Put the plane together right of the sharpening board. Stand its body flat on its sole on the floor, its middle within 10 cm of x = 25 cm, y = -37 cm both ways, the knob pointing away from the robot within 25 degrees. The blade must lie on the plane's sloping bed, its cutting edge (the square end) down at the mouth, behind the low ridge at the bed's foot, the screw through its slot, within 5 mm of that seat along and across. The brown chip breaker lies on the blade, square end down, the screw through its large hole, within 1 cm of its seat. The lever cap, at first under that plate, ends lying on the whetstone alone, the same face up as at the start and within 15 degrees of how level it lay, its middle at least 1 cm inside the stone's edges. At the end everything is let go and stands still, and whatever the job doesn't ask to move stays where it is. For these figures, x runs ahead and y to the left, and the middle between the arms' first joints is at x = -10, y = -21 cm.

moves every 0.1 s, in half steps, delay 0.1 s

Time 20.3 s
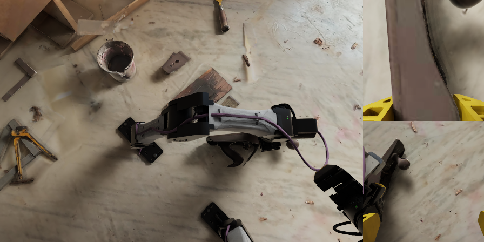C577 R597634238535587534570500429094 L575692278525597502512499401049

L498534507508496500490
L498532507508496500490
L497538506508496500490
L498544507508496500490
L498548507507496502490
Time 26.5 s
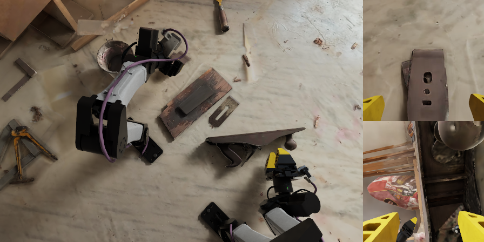C577 R584688265499519598498598481056 L488686357543573553576502435081

R503490503503500494500 L498512504
R503490503503500494500 L500512503
R503490503503500494500 L500514503
R503490503503500494500 L500514503
R503490503503500494500 L500514503
R503490503503500494500 L500514503
R503490503503500494500 L499514501
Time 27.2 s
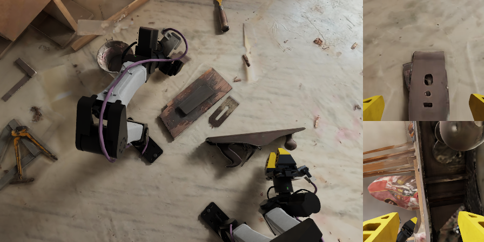C577 R584688265500519598498598481056 L489686357543573553576502435081

R503492503 L499512501
R501494501 L500506500
R501496501
hold
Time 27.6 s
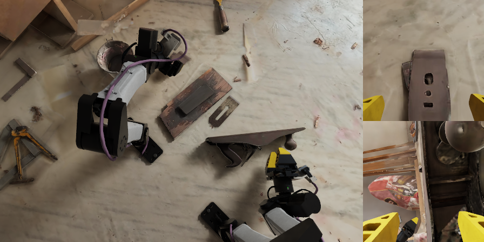C577 R584687265500518598499598482056 L488687357544573553576502435081

hold
hold
hold
hold
